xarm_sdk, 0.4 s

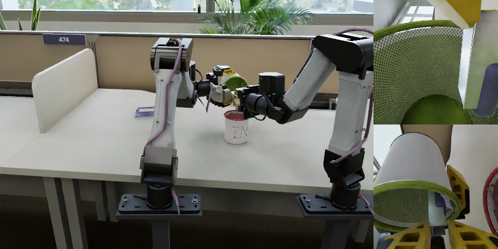R 376 -7 165, 89 43 -13, -11 -6 -99, 16. L 455 3 184, 26 -97 3, -4 -5 -100, 84. Camera -703 160 536, 92 0 -40, 0 -100 0
right.set_servo_cartesian([376.3, -6.9, 165.0, -97.4, -0.3, -64.4])
right.set_gripper_position(140)
left.set_servo_cartesian([455.4, 2.8, 184.2, -88.1, -3.1, -165.1])
left.set_gripper_position(753)

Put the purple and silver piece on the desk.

right.set_servo_cartesian([367.9, -7.6, 169.1, -97.5, -0.3, -64.4])
right.set_gripper_position(98)
left.set_servo_cartesian([455.1, 2.8, 183.7, -88.1, -3.2, -165.1])
left.set_gripper_position(700)
